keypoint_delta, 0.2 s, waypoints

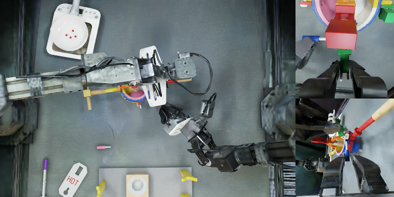R 34 763 36, -64 28 72, 48 88 8, 10. L 42 726 102, 36 93 5, -18 2 98, 13. Camera 849, 0 100 7, 100 0 0

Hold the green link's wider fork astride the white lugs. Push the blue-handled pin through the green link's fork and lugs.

R500500500505509500495491499 L500499498502500488497500513
